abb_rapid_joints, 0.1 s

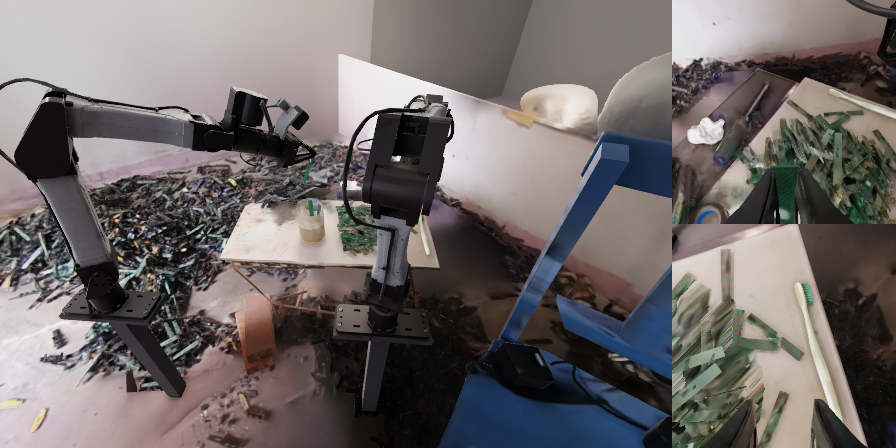R joints -16 77 67 -53 0 0, 311 -401 178, 43 -12 -89, -28 -96 0, 28. L joints -54 97 78 -4 1 3, 306 -119 263, 52 -75 -39, -83 -56 -4, 12. Camera -396 -239 599, 78 6 -63, 8 -100 0
T_ROB_R: MoveAbsJ [-16.4,77.4,67.0,-52.7,-0.2,-0.2], vmax, fine, tool0;
T_ROB_R: g_MoveTo 28.0;
T_ROB_L: MoveAbsJ [-54.1,97.3,77.6,-3.6,0.9,2.6], vmax, fine, tool0;
T_ROB_L: g_MoveTo 11.5;

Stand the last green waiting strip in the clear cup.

T_ROB_R: g_MoveTo 28.3;
T_ROB_L: MoveAbsJ [-57.5,99.4,63.3,17.3,-1.4,-0.6], vmax, fine, tool0;
T_ROB_L: g_MoveTo 0.0;
